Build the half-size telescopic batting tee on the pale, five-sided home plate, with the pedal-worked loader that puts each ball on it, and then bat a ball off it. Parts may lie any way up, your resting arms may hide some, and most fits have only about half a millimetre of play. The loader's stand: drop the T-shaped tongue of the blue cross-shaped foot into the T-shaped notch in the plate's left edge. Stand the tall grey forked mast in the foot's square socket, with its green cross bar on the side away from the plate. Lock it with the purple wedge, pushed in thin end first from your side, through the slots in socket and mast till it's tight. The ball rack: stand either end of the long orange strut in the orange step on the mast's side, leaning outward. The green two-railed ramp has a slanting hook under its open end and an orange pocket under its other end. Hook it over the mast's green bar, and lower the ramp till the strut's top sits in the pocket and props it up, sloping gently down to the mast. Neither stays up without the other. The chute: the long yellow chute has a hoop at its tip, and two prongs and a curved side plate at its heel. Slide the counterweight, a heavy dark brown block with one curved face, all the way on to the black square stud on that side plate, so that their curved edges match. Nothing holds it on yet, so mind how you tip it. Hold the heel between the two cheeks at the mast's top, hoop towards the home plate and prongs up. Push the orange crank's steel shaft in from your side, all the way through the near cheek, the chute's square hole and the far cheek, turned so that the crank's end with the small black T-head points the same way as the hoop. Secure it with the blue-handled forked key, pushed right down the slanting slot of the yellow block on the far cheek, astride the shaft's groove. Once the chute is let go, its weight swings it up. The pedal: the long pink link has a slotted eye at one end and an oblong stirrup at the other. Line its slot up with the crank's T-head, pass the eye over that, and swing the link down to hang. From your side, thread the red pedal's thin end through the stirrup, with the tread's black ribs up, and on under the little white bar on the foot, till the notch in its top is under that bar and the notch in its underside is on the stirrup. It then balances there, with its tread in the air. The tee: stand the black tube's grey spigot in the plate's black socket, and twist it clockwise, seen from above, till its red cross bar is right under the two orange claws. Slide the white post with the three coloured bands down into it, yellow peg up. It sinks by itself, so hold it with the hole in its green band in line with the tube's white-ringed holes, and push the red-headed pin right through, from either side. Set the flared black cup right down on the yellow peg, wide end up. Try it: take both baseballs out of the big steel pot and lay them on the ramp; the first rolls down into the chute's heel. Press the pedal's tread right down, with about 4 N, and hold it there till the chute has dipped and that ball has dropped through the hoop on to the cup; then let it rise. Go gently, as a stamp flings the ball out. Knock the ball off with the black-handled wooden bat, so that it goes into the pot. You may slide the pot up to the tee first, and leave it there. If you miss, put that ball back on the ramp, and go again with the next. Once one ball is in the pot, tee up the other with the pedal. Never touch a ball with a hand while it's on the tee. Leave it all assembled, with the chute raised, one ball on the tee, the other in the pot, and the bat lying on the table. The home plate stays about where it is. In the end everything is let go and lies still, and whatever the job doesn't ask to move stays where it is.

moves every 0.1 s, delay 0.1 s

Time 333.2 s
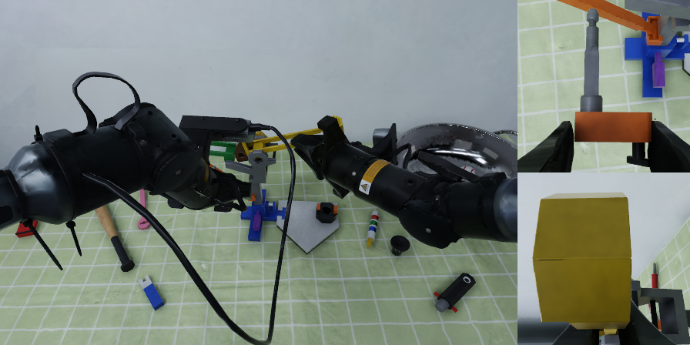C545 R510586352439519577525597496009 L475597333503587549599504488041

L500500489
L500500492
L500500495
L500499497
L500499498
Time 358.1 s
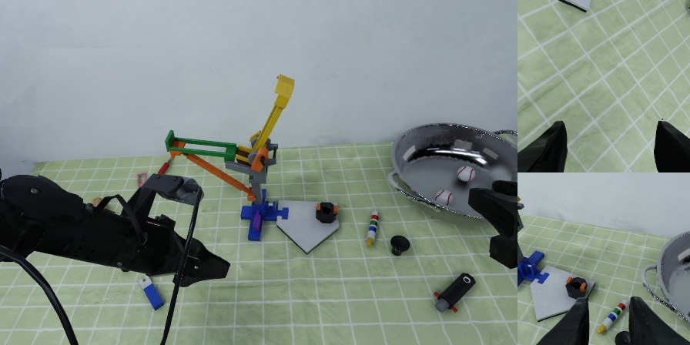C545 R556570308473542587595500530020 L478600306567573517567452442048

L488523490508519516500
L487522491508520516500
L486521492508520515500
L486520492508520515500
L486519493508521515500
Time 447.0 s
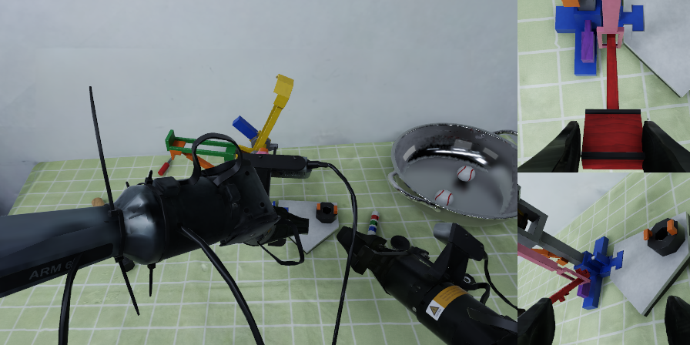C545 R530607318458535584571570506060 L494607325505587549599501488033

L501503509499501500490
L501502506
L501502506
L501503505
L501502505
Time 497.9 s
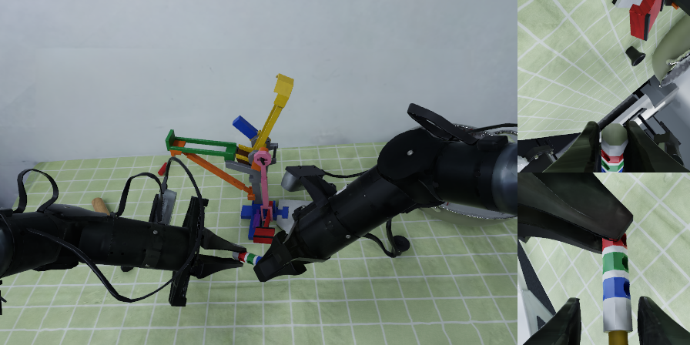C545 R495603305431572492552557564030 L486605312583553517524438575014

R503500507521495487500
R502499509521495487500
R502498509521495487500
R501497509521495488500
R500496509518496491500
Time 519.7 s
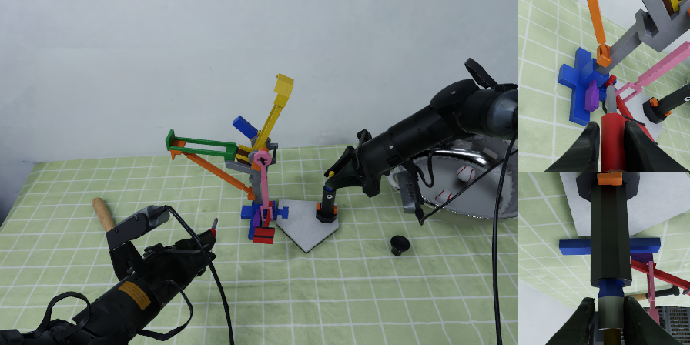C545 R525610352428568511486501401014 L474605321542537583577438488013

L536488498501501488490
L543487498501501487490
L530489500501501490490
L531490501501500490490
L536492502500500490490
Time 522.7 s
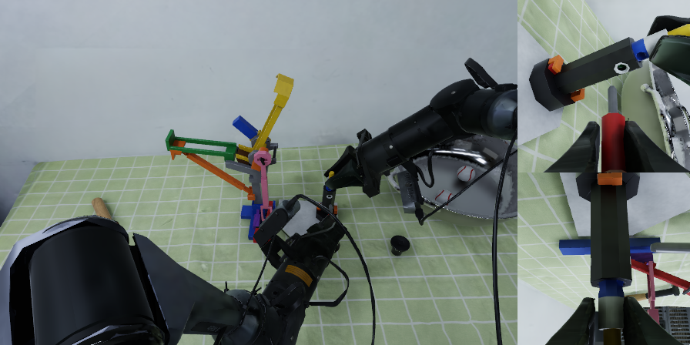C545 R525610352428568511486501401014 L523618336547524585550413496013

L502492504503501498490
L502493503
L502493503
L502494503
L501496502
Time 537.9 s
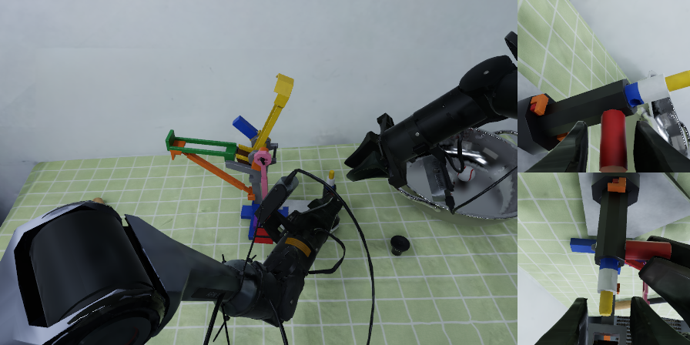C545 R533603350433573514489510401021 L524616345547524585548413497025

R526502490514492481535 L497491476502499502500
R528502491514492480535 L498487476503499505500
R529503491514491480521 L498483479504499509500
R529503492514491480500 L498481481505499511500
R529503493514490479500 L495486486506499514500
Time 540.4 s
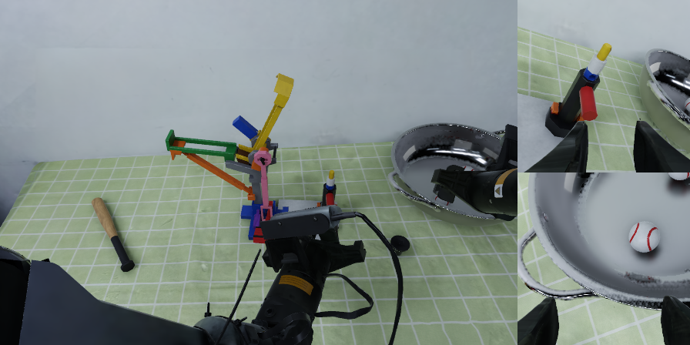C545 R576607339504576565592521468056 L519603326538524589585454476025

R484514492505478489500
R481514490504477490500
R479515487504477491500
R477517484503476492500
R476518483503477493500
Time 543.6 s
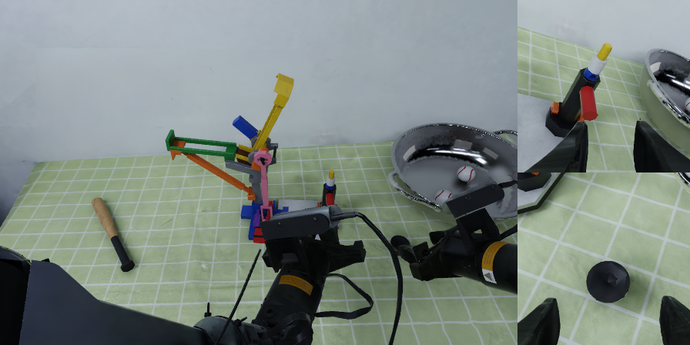C545 R558622324475572565593500536053 L519603326538524589585454476025

R496516513
R496514515
R497507514503501500500
R497504513503501500500
R497503512503501500500
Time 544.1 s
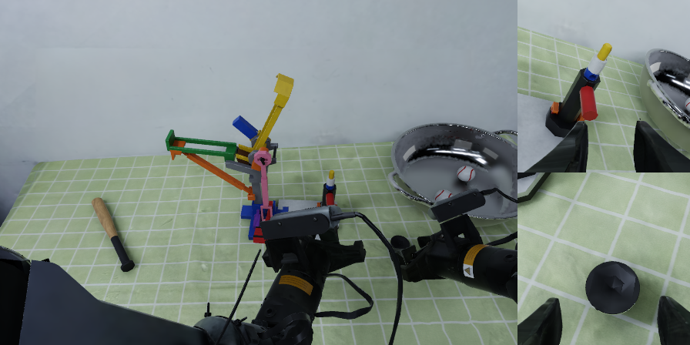C545 R557629327474573563593502536052 L519603326538524589585454476025

R498503512
R498503512
R498502511
R498500509
R499500509
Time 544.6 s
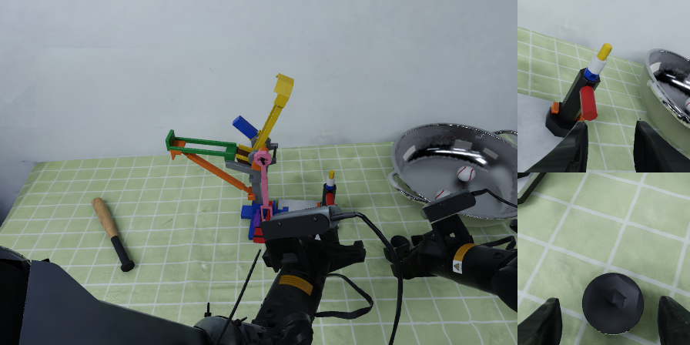C545 R556632330474572564593501536052 L519603326538524589585454476025

R499501510
R499500508
R499498507
R500496506
R500496505
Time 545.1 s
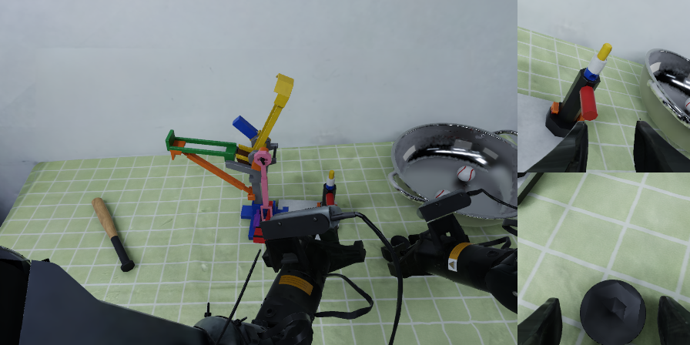C545 R555634331474572564593501536052 L519603326538524589585454476025

R500496505
R500496505
R500497504
R500498502
hold
hold
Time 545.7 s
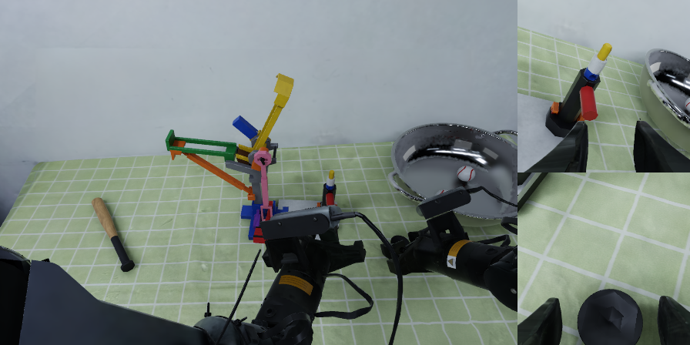C545 R555633332475572565593501536052 L519603326538524589585454476025

R500499500500500500460
R500499501500500500460
R500499500500500500464
R500500500500500500469
R500500499500500500469
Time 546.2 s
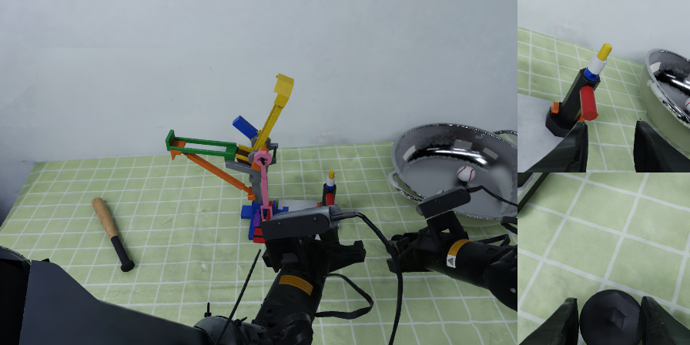C545 R555633333475571565593501536032 L519603326538524589585454476025

R500500499500500500469
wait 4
R500493500
R499486499
R503475497501501499490
R505467496501501497490
R513464490503502493490
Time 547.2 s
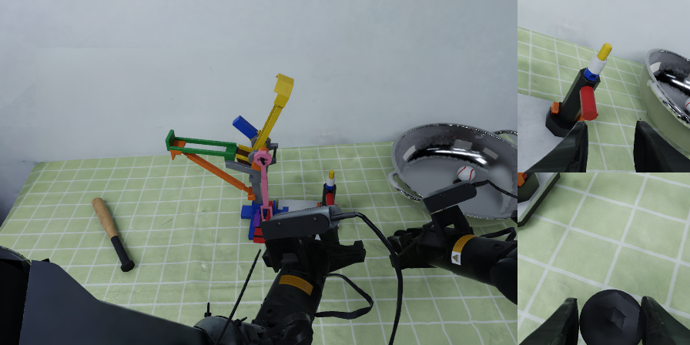C545 R555629332475571566594500535032 L519603326538524589585454476025

R520465484504503490490
R522468480503503488490
R522471477500503488490
R507472484495498491490
R494472492492494494490
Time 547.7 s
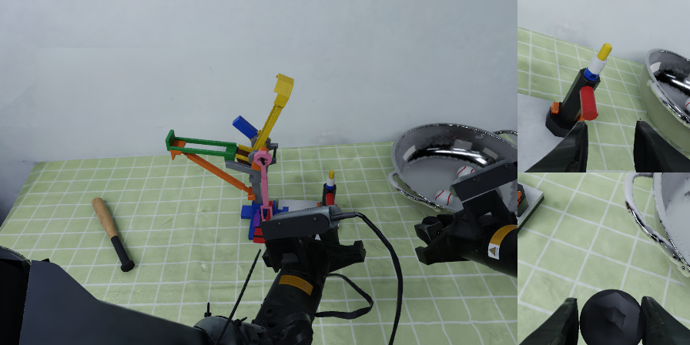C545 R562612327485568572594487532032 L519603326538524589585454476025

R475470508491487500490
R461468518491483504490
R458474523493482505490
R461483523494484505490
R468490519494487504490
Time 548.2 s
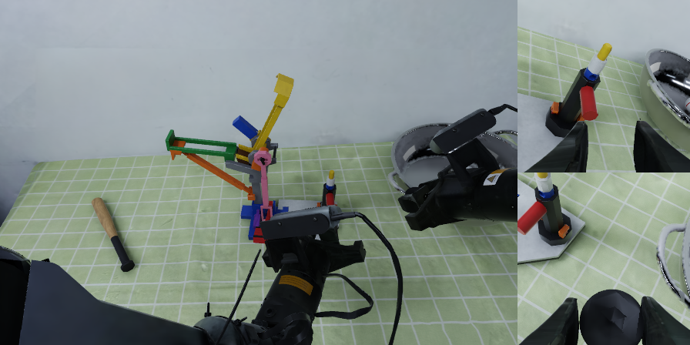C545 R553599331476574563588489547032 L519603326538524589585454476025

R468492520495487505490
R468492523496487505490
R471493521497488504490
R470494522498488505490
R470495522498488505490
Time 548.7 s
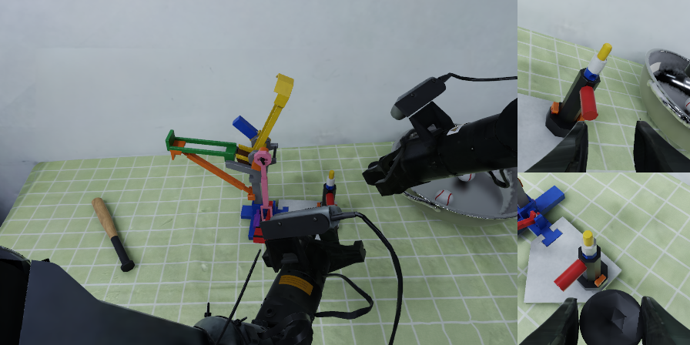C545 R539593342459574554577497563032 L519603326538524589585454476025

R475497519498490504490
R477500516498491504490
R480502514498492504490
R481503513498493503490
R485503510498494503490
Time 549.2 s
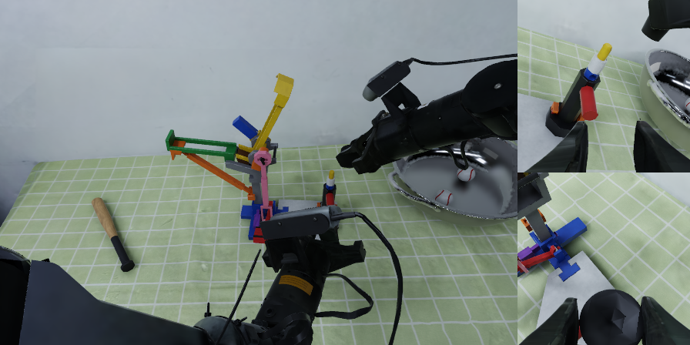C545 R530592350449571548569501572032 L519603326538524589585454476025

R489506506498496502490
R492509503498497501490
R493510502
R494510503
R495507503
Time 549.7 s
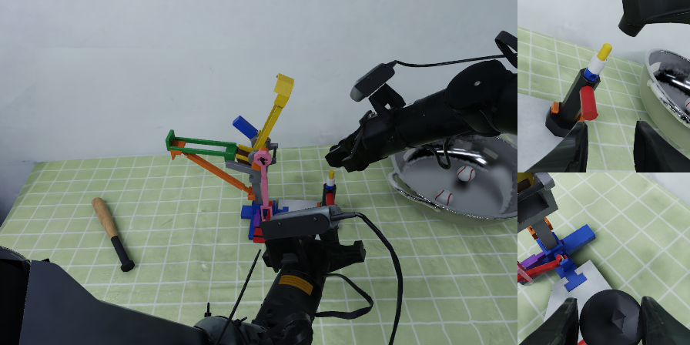C545 R526594352446571545566503575032 L519603326538524589585454476025

R497507504
R497508504
R498507503
R499506502
R499506501
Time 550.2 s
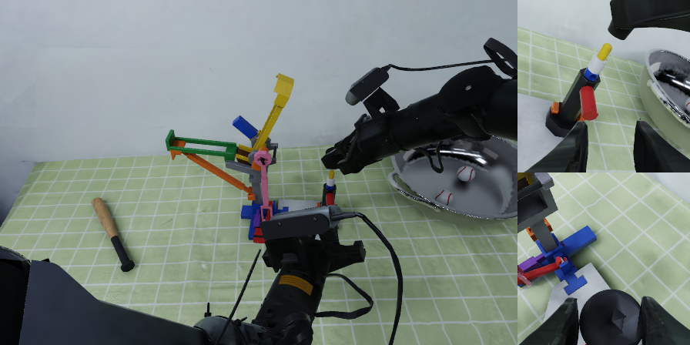C545 R525596353446571545566503575032 L519603326538524589585454476025

R500506500
R500506500
R500505500
R500504500
R500503500
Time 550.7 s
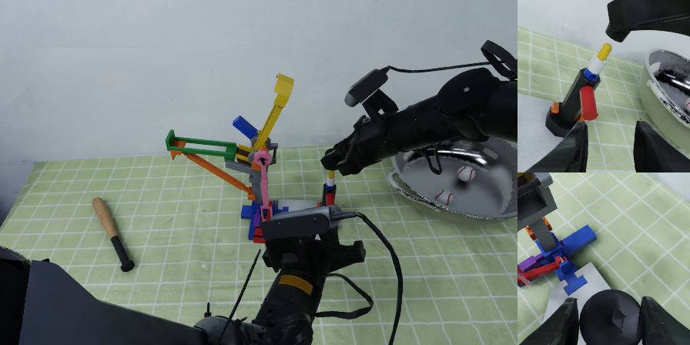C545 R525597353445571545566503575032 L519603326538524589585454476025

hold
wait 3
R500501500
R500503500
R500504500
R500505500
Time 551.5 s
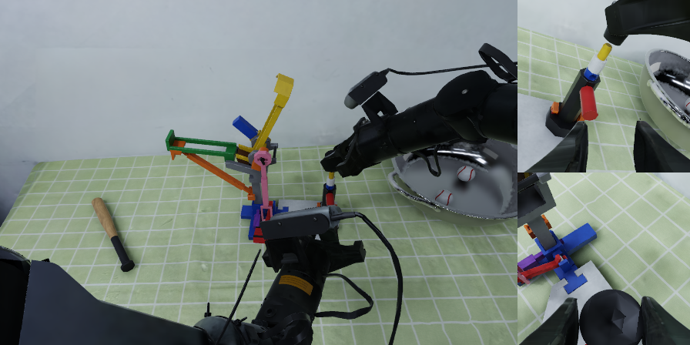C545 R525598353446571544566504575032 L519603326538524589585454476025

R500504500
R500503500
R500503500
R500503500
R500503500
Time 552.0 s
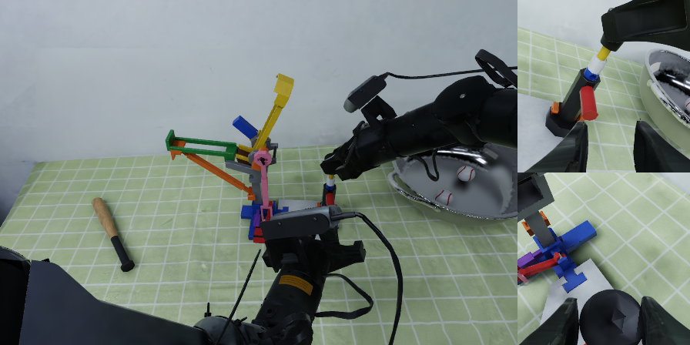C545 R525599353446571544566504575032 L519603326538524589585454476025

R500503500
R500504500
R500504500
R500504500
R500504500
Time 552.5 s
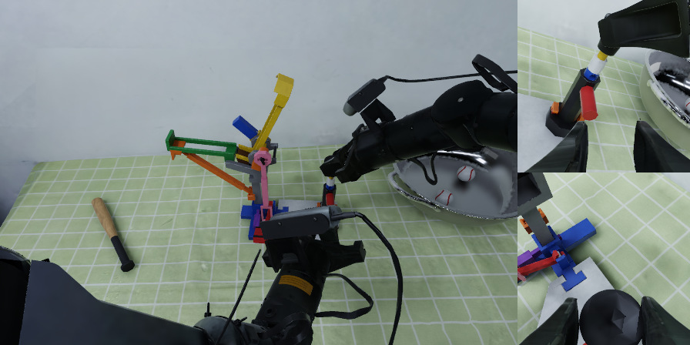C545 R525601353445571544566504575032 L519603326538524589585454476025

R500505500
R500505500
R499504500
R499504500
R499503500
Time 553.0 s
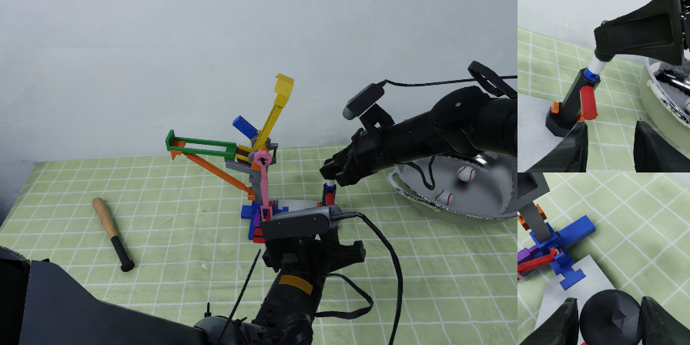C545 R525602353446571544566504575032 L519603326538524589585454476025

R500503499
hold
R500502499
R500502499
R500502499
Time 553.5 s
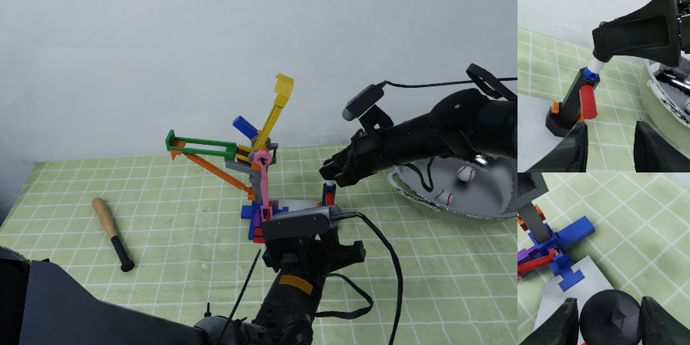C545 R525603354445571545566503575032 L519603326538524589585454476025

R500502499
R500502499
R500500500
hold
hold
hold
R500500500500500500520
R500500500500500500520
R500500500500500500516
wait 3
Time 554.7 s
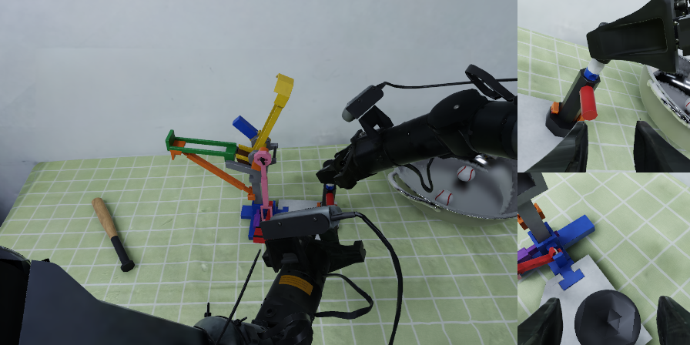C545 R525603354445571545566503575051 L519603326538524589585454476025

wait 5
R503494498 L494497500501499499500
R505488495 L487493500
R510479491 L475487501503498498500
R515471488 L466481502505497497500
R513477490 L473483503505497498500
R515484494498503501500 L472482502506498497500
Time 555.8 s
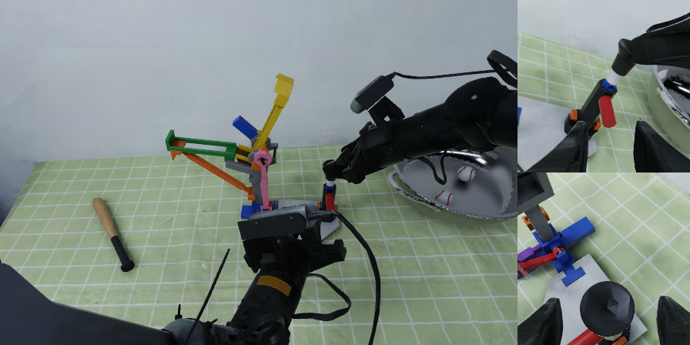C545 R527597351446571545566503575051 L511601326537523590586454477025

R517488497495506501500 L468481501506498497500
R517489499495507501500 L470482501506498497500
R519492503494509501508 L468481500506498496500
R520494506493512502508 L466480499507498495500
R521496507492513502500 L464480498507498495500
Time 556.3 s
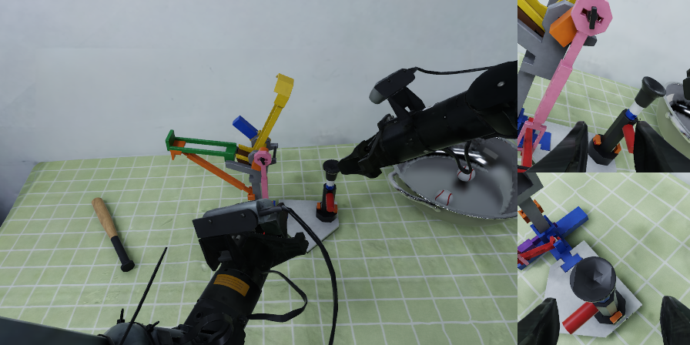C545 R534595350449574544572509569056 L498595325535517592585452477025

R522499507492513501500 L462481496507498494514
R522502507492513501500 L461481494507498494514
R523504507491513501500 L460482493506499493507
R517504506493510501500 L472486495505499495500
R517506506493510500500 L472488493504500493500
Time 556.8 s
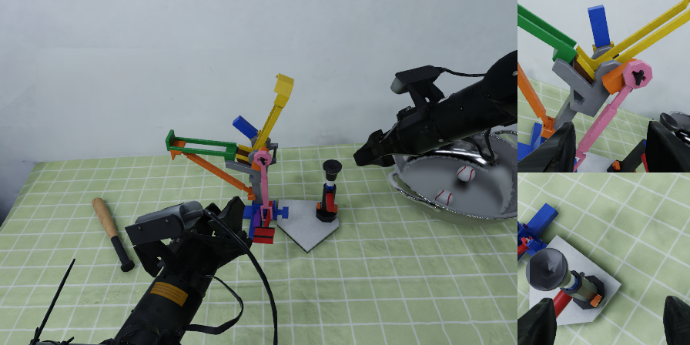C545 R542595353455578544583518553058 L481588323533508594582447476039

R519507506492511500500 L468489491503501491500
R523508507491514500500 L461490489503502489500
R529511507489517501500 L465486491503504484500
R533513508488520500500 L470482494503505480500
R536515507487522500500 L480479503501507478500
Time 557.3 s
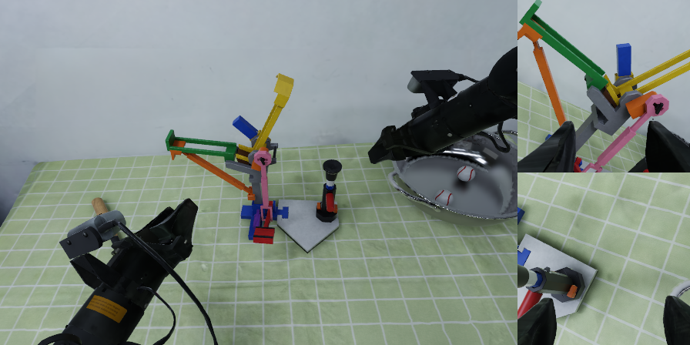C545 R550598355463583542591523534058 L466585320533501594573436475039

R537516507487523500500 L487478510500508478500
R538517505487523499500 L489496510492507483500
R539518505488523499500 L489512508486506489500
R538518503488523499500 L490521504484504494500
R538519503489522498500 L491522500486502498500
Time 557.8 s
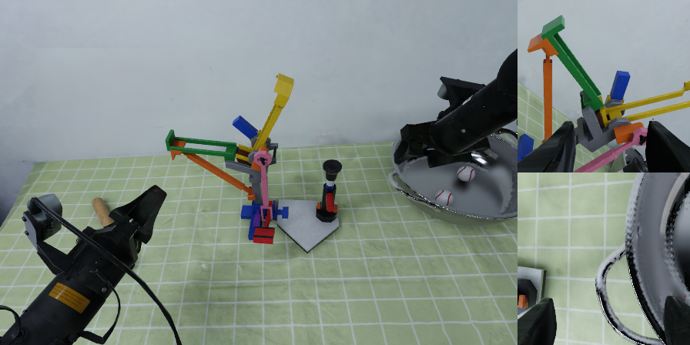C545 R564605357476590536597526499058 L458583323538501592553418479039

R537519501489522498500 L495513500492501499500
R535518501490521498500 L498505500497500500500
R526513500493515498500
R522511500494512498500
R519510500495511498500
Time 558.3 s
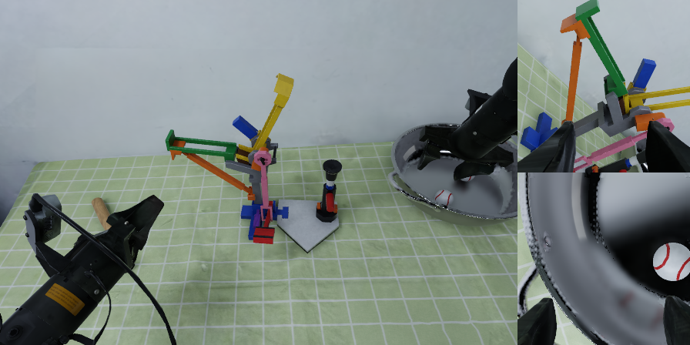C545 R577612357487595528593521470058 L456588323539509591552416486039

R519509500495511499500
R517508499496509499500
R515507499497507499500
R512506500497506498500
R512505500497506498500
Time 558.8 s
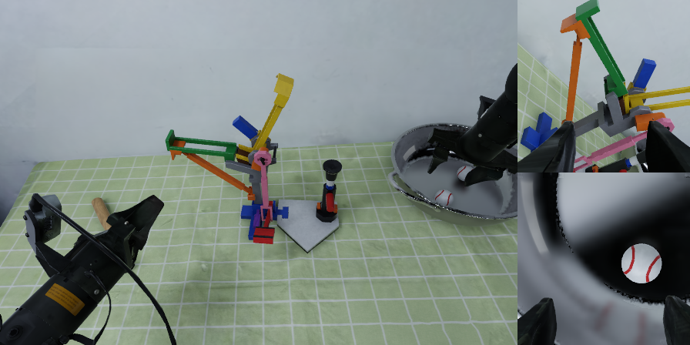C545 R583615357492597524589518458058 L456588323539509591552416486039

R511505500497506499500
R511505499497505499500
R510505499498504499500
R508503500499503499500
R506501500
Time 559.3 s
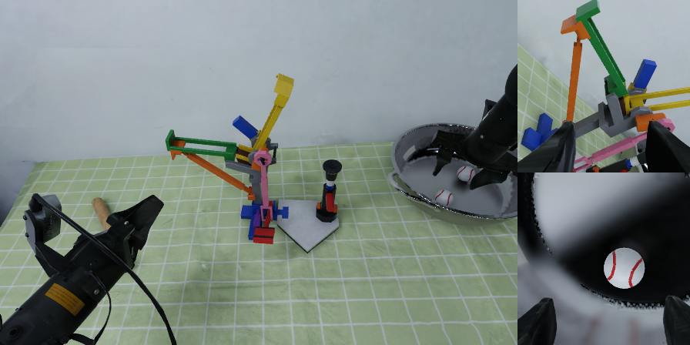C545 R585617356494597522586516452058 L456588323539509592552416486039

R504501500
R504501501
R504501500
R504501500
R503501501
hold
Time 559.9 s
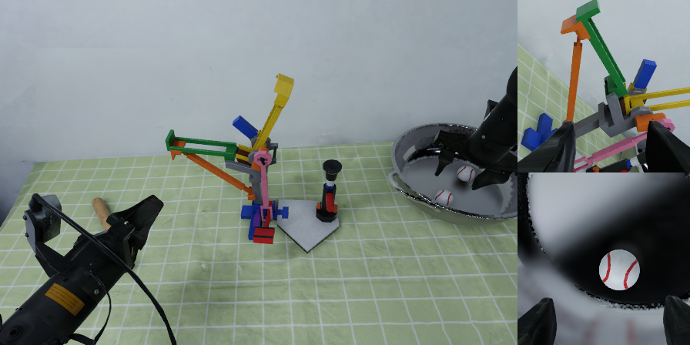C545 R586617356495598521586515450058 L456588323539509592552416486039

hold
hold
hold
R501507500500500500494
R501514501500500500494
R502523502
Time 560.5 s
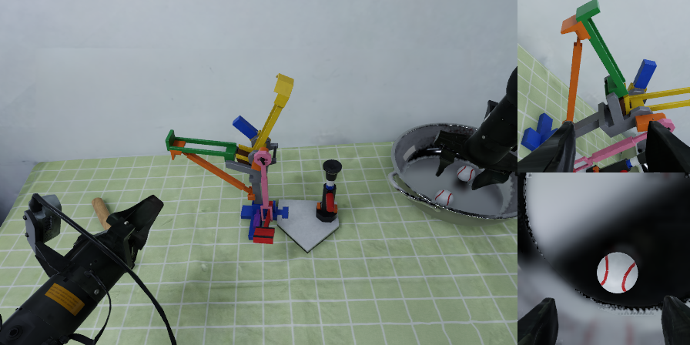C545 R587618357496598521585515450055 L456588323539509592552416486039

R502528503
R502527503
R501519503
R499515503
R498513504
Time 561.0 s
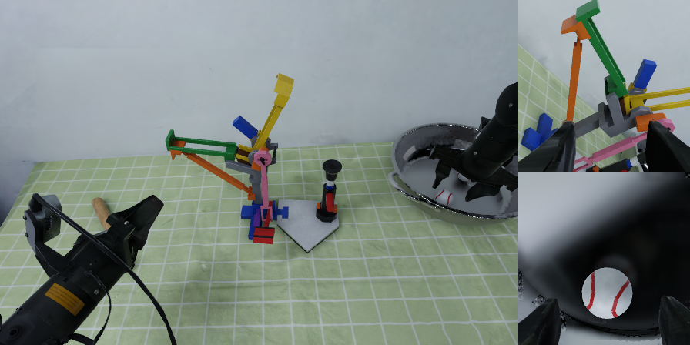C545 R588627357496598520585514449053 L456588323539509592552416486039

R498512503
R498512503
R497511502
R497508502
R497509502
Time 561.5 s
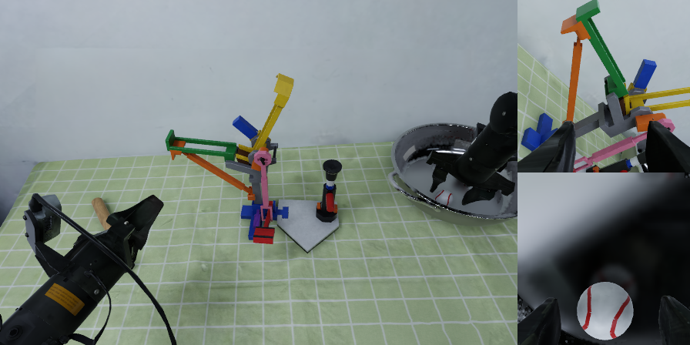C545 R588631358496598521585514449053 L456588323539509592552416486039

R496509502
R496507502
R496505501
R496503500
R496502500
